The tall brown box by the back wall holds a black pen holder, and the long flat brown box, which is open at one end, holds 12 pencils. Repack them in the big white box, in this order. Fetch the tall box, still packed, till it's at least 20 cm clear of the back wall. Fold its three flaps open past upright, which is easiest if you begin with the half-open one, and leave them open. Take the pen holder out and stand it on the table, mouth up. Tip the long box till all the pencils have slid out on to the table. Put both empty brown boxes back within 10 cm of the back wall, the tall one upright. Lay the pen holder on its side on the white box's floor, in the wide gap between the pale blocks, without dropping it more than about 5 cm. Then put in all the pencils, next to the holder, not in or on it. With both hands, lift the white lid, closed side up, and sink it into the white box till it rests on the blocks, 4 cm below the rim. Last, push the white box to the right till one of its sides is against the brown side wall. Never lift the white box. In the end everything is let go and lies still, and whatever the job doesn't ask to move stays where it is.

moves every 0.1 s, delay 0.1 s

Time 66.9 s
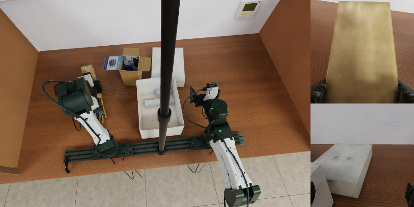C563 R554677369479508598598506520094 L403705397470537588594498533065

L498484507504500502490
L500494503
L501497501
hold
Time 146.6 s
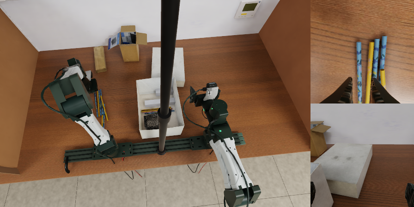C563 R554677369479508598598506520094 L407710380496598520597499524022

hold
hold
L499508503500500500534
L499516506500500500534
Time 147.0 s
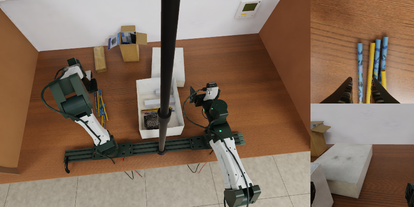C563 R554677369479508598598506520094 L407710380495598520597500524030

L499523506499500500517
L500525505
L502524500
L504522496
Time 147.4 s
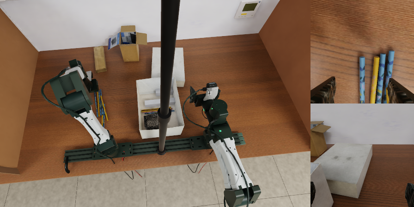C563 R554677369479508598598506520094 L405716384494597522597500524056

L505516493
L507513489497501498500
L510512483496501498500
L511511480496501498500
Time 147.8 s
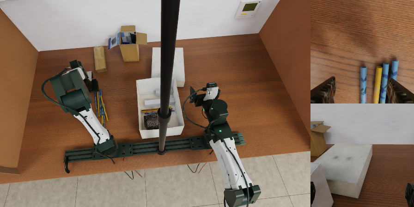C563 R554677369479508598598506520094 L404718386493597523597501524056

L513510474496501498500
L513505473
L513500472
L512494474
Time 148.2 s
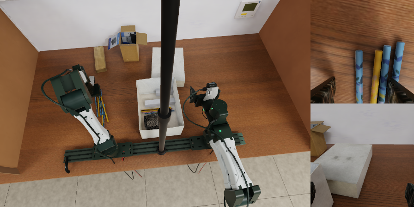C563 R554677369479508598598506520094 L407722379496598519597500524056

L511494474
L511496473
L509498478
L508498481
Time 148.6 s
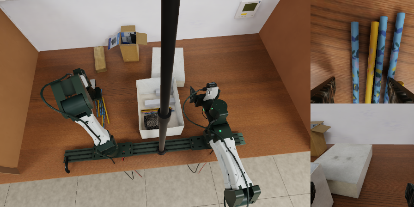C563 R554677369479508598598506520094 L410721373495598519597500525056

L508498482
L508498482
L508498483
L506498486
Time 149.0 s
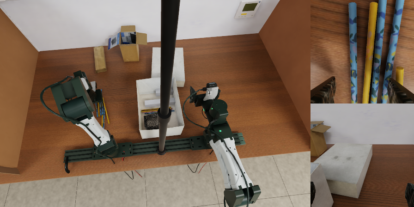C563 R554677369479508598598506520094 L411721370495598519597500525056

L506498491
L505498496
L506498499
L505498499
L504498498
L504498498
L504498498
L504498498
L504498498
L504498498
L504498498
L504498498
L504499498
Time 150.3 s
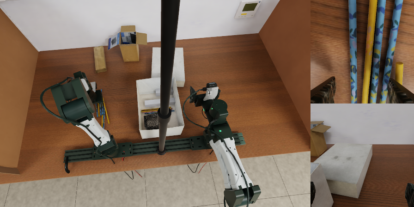C563 R554677369479508598598506520094 L411721369495598520597500525056

L503501497
L503502497
L502502497
L501501498
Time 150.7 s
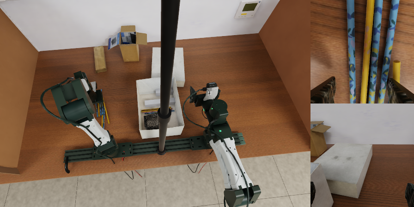C563 R554677369479508598598506520094 L412721369495598520597500524056

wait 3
L501500500
L503500500
L503503500
L502505500
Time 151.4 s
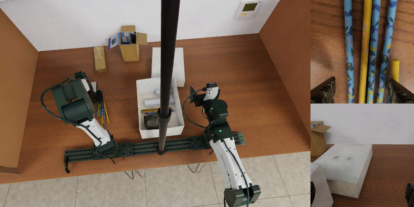C563 R554677369479508598598506520094 L413721369495598520597500524056

L500507500
L499509502
L499508502
L500507500
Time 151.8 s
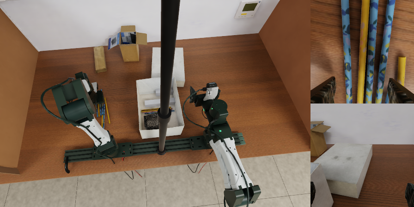C563 R554677369479508598598506520094 L413721369495598521597500524056

L500507500
L500507500
L500507500
L500507500
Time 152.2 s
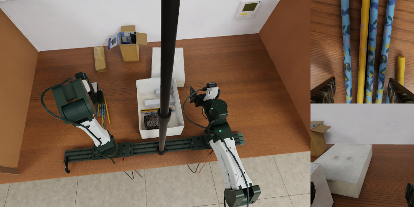C563 R554677369479508598598506520094 L413722369495598521597500524056

L500507499
L500506499
L500504499
hold
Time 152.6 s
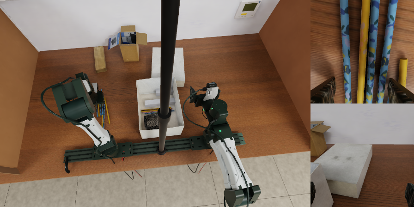C563 R554677369479508598598506520094 L413723369495598520597500524056

hold
hold
L500500500500500500492
L500500500500500500492
L500500500500500500485
